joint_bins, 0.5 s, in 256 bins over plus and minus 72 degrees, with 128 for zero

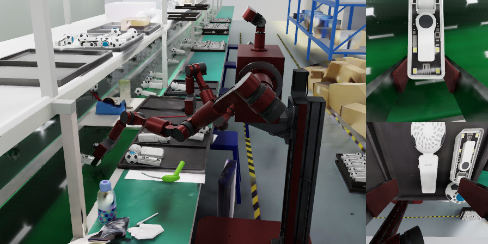R joints 127 -109 -66 -117 -50 139 -50, 329 -341 110, -5 0 -100, 1 -100 0, 92. L joints -132 -124 106 -37 31 59 -33, 734 62 32, 56 -6 -83, -13 -99 -1, 43. Camera 73 1705 861, 14 -93 -34, -99 -15 0

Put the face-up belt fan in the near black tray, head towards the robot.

128 128 128 128 128 128 128 255 128 130 135 119 113 140 148 0
